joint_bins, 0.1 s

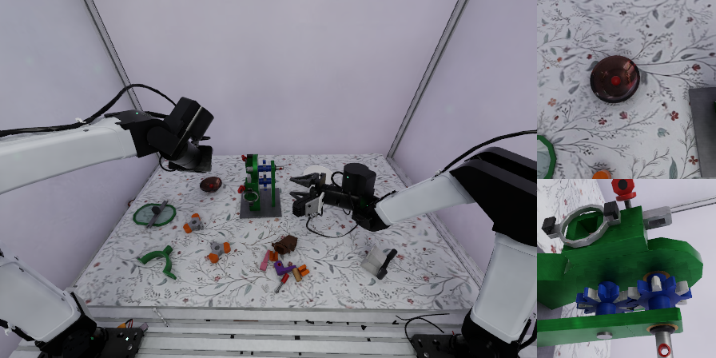R joints 33 109 48 52 -28 -83, 373 -59 164, 46 88 -15, 26 3 97, 47. L joints -37 94 86 -47 -28 -26, 387 216 244, 67 9 -74, 2 -99 -10, 26. Camera -74 2 598, 74 3 -67, 2 -100 -2

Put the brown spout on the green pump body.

129 123 130 112 130 135 129 128 129 129 128 128 128 71
